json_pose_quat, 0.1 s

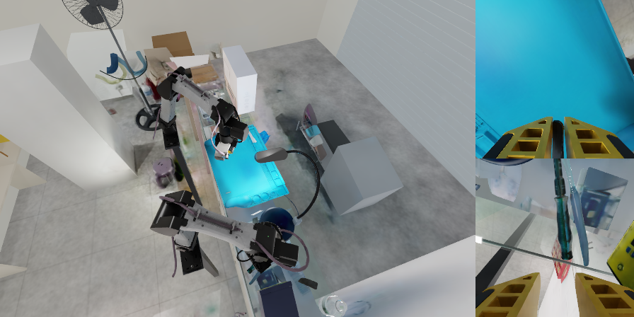R 239 -449 116, 1 1 -100, 31 -95 0, 27. L 263 33 97, -1 -6 -100, -86 50 -2, 8. Camera 141 -547 930, 16 53 -84, 96 -29 0
{"right": {"position": [0.239, -0.449, 0.116], "rotation": [0.003, -0.988, -0.156, -0.004], "gripper": 0.027}, "left": {"position": [0.263, 0.033, 0.097], "rotation": [0.016, 0.498, -0.867, 0.023], "gripper": 0.008}}

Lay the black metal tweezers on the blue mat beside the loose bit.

{"right": {"position": [0.238, -0.469, 0.081], "rotation": [-0.004, -0.976, -0.220, -0.001]}, "left": {"position": [0.245, -0.034, 0.095], "rotation": [-0.007, 0.267, -0.963, 0.014], "gripper": 0.000}}
